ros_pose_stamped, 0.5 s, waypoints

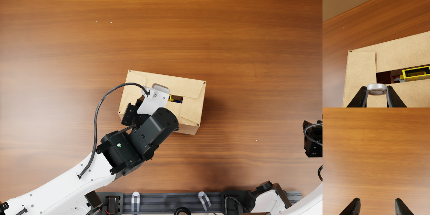R 199 -374 191, 77 2 -64, 2 -100 -1, 35. L 273 73 195, 83 -2 -56, -23 -93 -30, 21. Camera 29 37 896, 30 -1 -95, -1 -100 0
right_pose: {position: {x: 0.1986, y: -0.3736, z: 0.1909}, orientation: {x: -0.906, y: -0.005, z: -0.422, w: 0.008}}
right_gripper: {position: 0.0354}
left_pose: {position: {x: 0.2727, y: 0.0728, z: 0.1948}, orientation: {x: -0.866, y: 0.176, z: -0.461, w: 0.080}}
left_gripper: {position: 0.0210}

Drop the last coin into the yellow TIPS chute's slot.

right_pose: {position: {x: 0.1985, y: -0.3738, z: 0.1909}, orientation: {x: -0.907, y: -0.004, z: -0.422, w: 0.008}}
right_gripper: {position: 0.0357}
left_pose: {position: {x: 0.2642, y: 0.0303, z: 0.1825}, orientation: {x: -0.849, y: 0.071, z: -0.521, w: -0.041}}
left_gripper: {position: 0.0163}
